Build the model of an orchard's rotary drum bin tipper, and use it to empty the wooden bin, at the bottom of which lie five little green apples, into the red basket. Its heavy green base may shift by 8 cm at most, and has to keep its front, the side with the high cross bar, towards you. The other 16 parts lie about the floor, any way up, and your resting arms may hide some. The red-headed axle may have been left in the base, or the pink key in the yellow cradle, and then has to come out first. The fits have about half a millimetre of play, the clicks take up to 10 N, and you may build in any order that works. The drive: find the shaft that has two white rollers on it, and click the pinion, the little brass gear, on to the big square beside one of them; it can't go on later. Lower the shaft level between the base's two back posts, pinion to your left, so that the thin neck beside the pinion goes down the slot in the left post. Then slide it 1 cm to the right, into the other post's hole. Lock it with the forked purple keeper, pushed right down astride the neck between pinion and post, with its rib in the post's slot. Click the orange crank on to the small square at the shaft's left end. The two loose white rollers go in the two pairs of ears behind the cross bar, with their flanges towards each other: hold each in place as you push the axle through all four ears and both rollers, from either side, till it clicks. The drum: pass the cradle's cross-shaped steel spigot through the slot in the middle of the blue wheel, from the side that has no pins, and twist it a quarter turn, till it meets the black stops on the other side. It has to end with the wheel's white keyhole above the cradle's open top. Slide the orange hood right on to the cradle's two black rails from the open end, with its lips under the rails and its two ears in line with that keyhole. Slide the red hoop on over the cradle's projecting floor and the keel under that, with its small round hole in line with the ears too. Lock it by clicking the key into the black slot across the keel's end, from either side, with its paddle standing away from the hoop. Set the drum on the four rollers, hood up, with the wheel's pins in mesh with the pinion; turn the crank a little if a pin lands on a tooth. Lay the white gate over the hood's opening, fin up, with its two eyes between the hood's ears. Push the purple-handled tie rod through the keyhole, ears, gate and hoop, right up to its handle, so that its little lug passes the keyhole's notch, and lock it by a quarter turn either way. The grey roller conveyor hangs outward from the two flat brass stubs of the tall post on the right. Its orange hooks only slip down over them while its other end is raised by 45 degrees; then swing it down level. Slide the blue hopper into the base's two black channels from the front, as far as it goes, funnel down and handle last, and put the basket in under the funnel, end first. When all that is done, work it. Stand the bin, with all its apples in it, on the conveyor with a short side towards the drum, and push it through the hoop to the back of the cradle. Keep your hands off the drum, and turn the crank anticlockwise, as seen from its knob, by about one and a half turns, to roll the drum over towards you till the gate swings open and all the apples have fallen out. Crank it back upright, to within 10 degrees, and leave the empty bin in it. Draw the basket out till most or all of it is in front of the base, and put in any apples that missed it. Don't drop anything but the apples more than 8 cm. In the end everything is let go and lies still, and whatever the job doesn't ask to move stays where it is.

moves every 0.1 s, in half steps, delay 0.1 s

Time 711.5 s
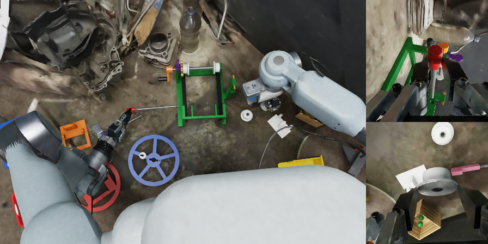C578 R576758324520598497470509595049e626665266 L450765320546523586499404526016e410660275

R441474484486514523490
R435478485486514525490
R434480491486514523490
R433484489486516523490e493492519
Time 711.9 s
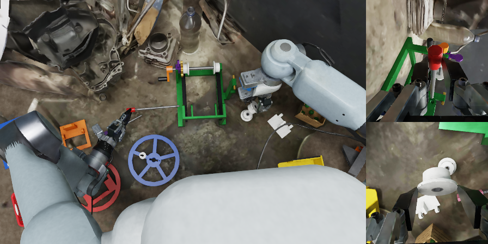C578 R561752319500599484479515596049e625663269 L450765320546523586499404526016e410660275

R432486491486516523490e492490521
R440488497486514521490
R434492497484514521490
R430494499484516523490
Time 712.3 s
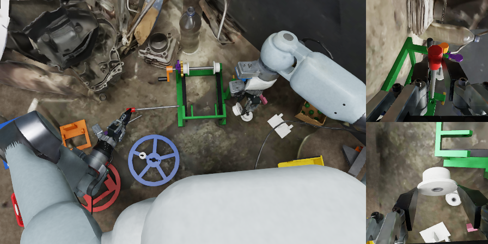C578 R549749317483595476485522596049e623663272 L450765320546523586499404526016e410660275

R432496499484516523490e485504517
R434498503484516523490e486498521
R437498509486514521490
R433498511484514523490
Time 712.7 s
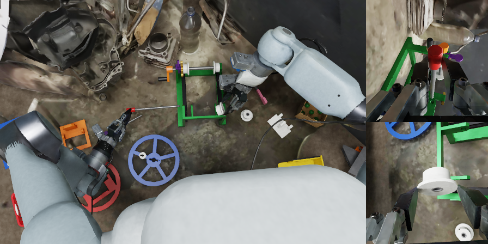C578 R531747317462586467491532594049e618666275 L450765320546523586499404526016e410660275

R431500511484514523490
R435502513484516523490e473510516
R437502515484516523490e475506518
R469508514491508511490
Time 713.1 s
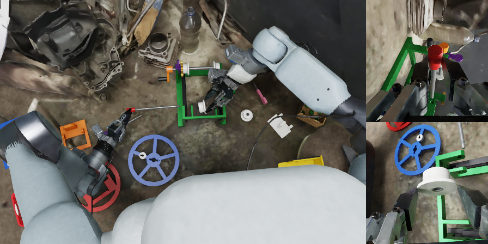C578 R516746318443573463494542591049e612670277 L450765320546523586499404526016e410660275

R469506514491508511490
R465502515489510513490
R463502513491510513490e481500515
R477504506493506510490e493492516
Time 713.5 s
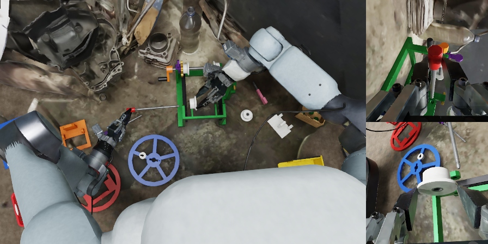C578 R508746321434565462495548588049e607672279 L450765320546523586499404526016e410660275

R496516506
R496520504
R496518502500502500490
R498516502
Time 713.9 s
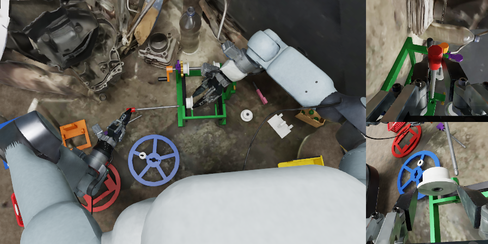C578 R506748322432562461496549587049e605672281 L450765320546523586499404526016e410660275

R498518500e497490512
R494516500498500502490e495488516
R502518502
R502512502
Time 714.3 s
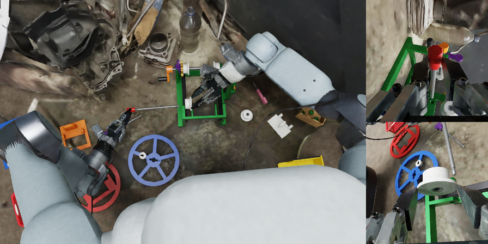C578 R506752323431561462496550587049e604671283 L450765320546523586499404526016e410660275

R498504500
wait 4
R498500498
R496500496500500496490
R496506498
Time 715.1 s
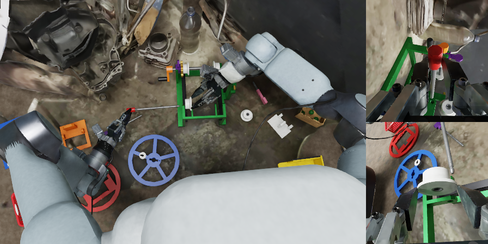C578 R505753323431562462496550587049e604671283 L450765320546523586499404526016e410660275

R498510498
R500508500
R500508500e501490510
R500508500e501488510
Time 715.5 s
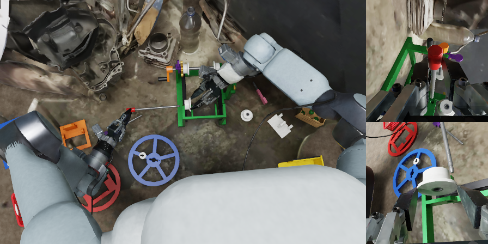C578 R505754322432562462497550587049e603671283 L450765320546523586499404526016e410660275

R506510500
R506508502
R506508502
R506508500
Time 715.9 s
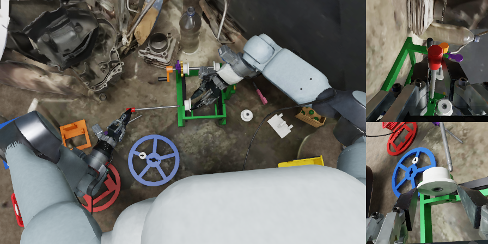C578 R505756322432563462497550587049e603670285 L450765320546523586499404526016e410660275

R504508498
R502508498
R502510498e499492508
R502510498e499492508
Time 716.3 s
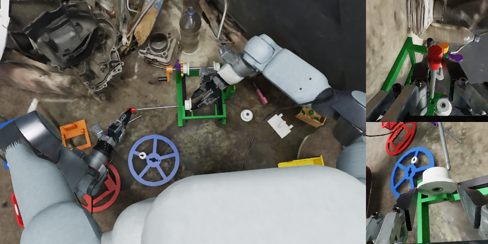C578 R505757322432562462497550587049e603670285 L450765320546523586499404526016e410660275

R504514500
R500516500
R500514500
R500514498
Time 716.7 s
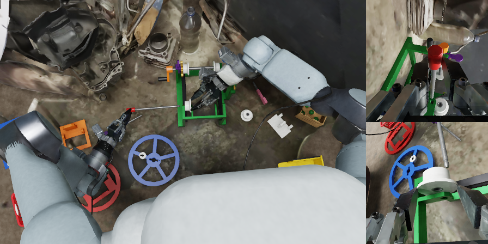C578 R505759323432562462497550587049e602669286 L450765320546523586499404526016e410660275

R502516498
R502514496
R500514496
R500516496
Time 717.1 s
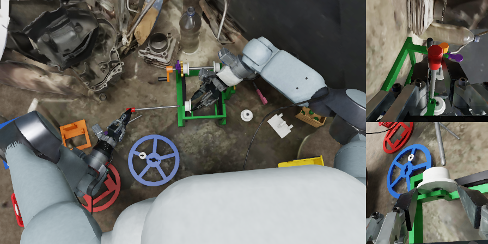C578 R505761323432563462497549587049e600670286 L450765320546523586499404526016e410660275

R500514496
R500510496
R500508498e497494508
R500508498e499492508
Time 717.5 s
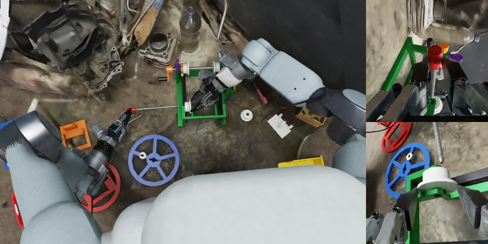C578 R505763322432562462497550587049e599671286 L450765320546523586499404526016e410660275

R502504500
hold
hold
hold
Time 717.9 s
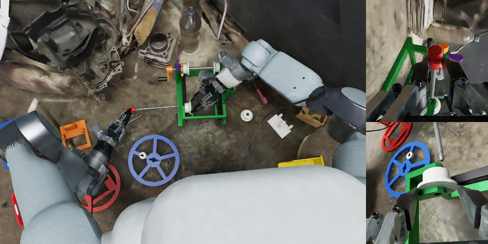C578 R505764322432562462497550587049e599670287 L450765320546523586499404526016e410660275

hold
L500500498500506498490
L502498498500510496490
L496500500500506498490
L494500500
L496502498
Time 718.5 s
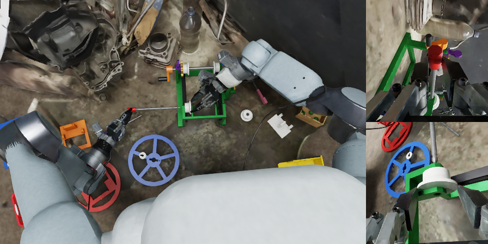C578 R505764322432563462497550587049e599670287 L451764320551522584498403526016e410660275

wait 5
L500500498
L506500498
L510500499
L512500499
L512500501
L512500503
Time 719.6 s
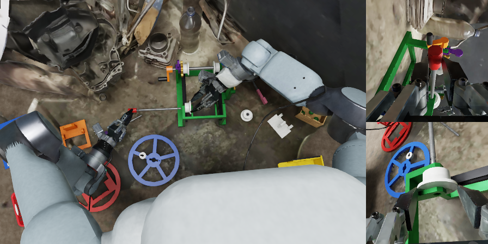C578 R505764322432563462497550587049e599670287 L452765320551522583499403526016e410660275

L510500503
L510500503
L510500501
L512500501
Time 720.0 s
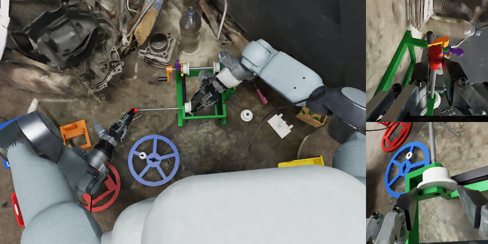C578 R505764322432563462497550587049e599670287 L453765320551522583499403526016e411661275

L512500501
L512500501
L512500501
L512500501
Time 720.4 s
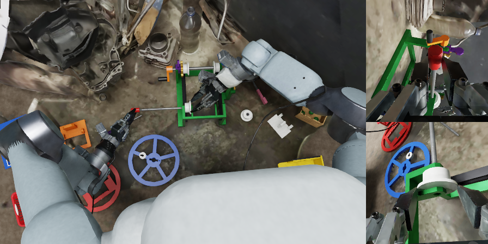C578 R505764322432563462497550587049e599670287 L454765320550522584498403526016e411661275

L512500501
L514500501
L518500501
L516500501
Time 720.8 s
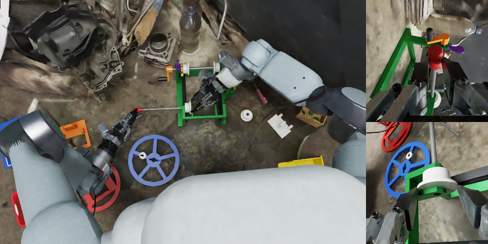C578 R505764322432562462497550587049e599670287 L456765320550522584499403526016e412661276

L516500501
L518498501
L516500501
L512500501
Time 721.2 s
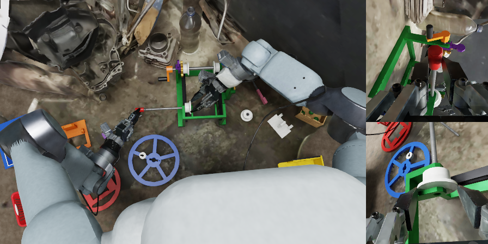C578 R505764322432562462497550587049e599670287 L459765320550522584499403526016e412661276

L510500501
L512500501
L512500501
L510500499
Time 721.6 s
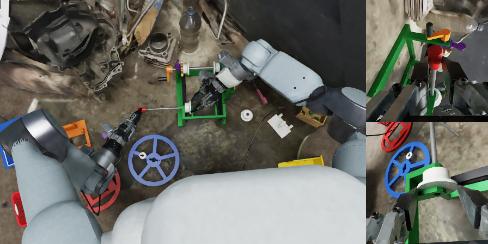C578 R505764322432562462497550587049e599670287 L460765320551522584499403526016e413661277

L512500499
L512500501
L512500501
L512500501
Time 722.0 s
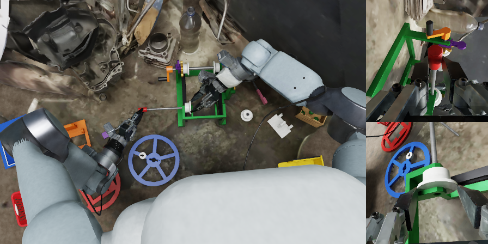C578 R505764322432562462497550587049e599670287 L461765320550522584499403526016e413661277

L514500501
L510500501
L506500500
L506500500
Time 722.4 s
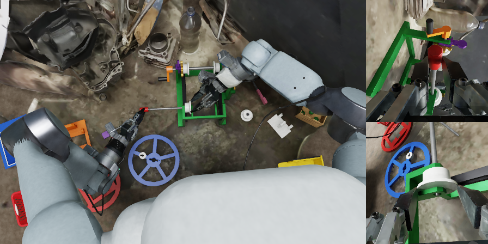C578 R505764322432562462497550587049e599670287 L463765320550522584498403526016e414661277

L506500500
hold
hold
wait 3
R500500500500500500517
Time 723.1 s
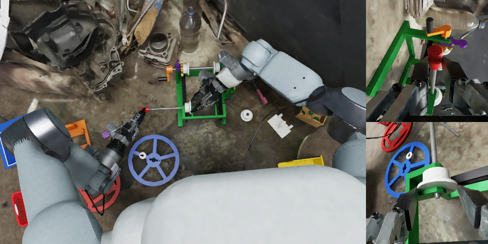C578 R505764322432562462497550587049e599670287 L463765320550522584498404526016e414661277

R500500500500500500517
R500500500500500500515
R500500500500500500505
R517484511
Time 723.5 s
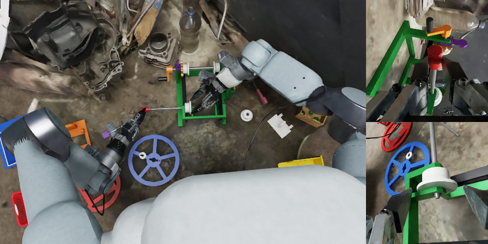C578 R505764322432563462497550587064e599670287 L463765320550522583498404526016e414661277

R535466521
R545460521502508496500
R541460513504516494500
R538466495507524492500
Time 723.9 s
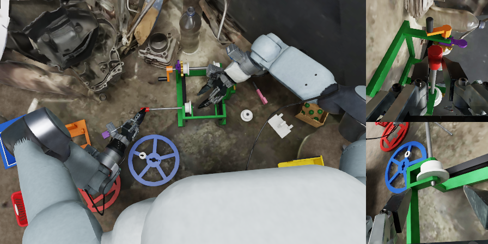C578 R513758327432565466502548587065e607666285 L463765320550522583498404526016e414661277

R537472485507530488500
R540476475507530486500
R540476475509528489500
R546484473509530489500
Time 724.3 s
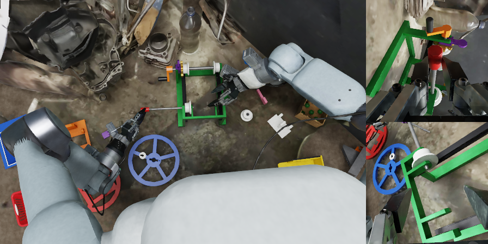C578 R523754327433573486527541587065e624661273 L463765320550522584498404526016e414661277

R552490474507532488500e563462435
R554498472507530488500e557456440
R558506472507530486500
R556514470507530486500
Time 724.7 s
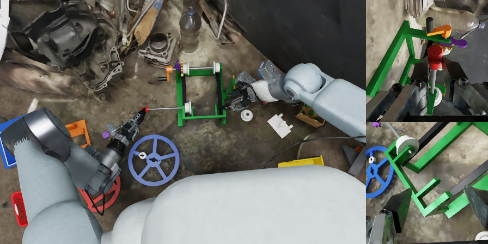C578 R536753324440580507552532580065e636654259 L463765320550522584498404526016e414661277

R556518474507530486500
R552526476507528488500
R552532476507528488500e518478471
R550540478505528488500e512484479
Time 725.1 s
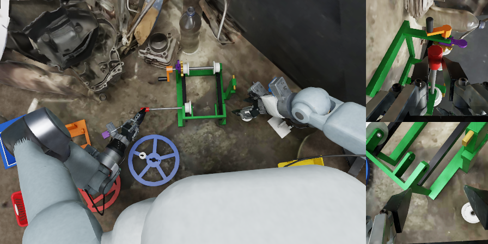C578 R549758322452584525571521567065e642650249 L463765320550522584498404526016e414661277

R548546476505526488500
R542552477505526488500
R540556479505526488500
R517536485502514496500
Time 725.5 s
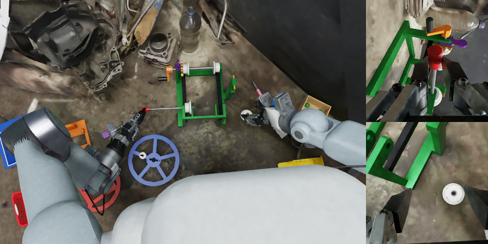C578 R560767319467586538585510552065e643649245 L463765320550522584498404526016e414661277

R515536485500512496500
R523538494502516494500
R517542487500514494500
R511526491500508496500
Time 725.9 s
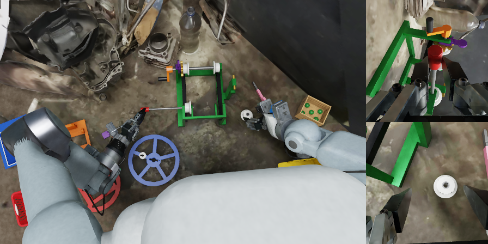C578 R563774318474586543590505543065e642653243 L463765320550522584498404526016e414661277

R507522492500506498500
R508524495502508498500
R509524493500508498500
R507522490500506498500
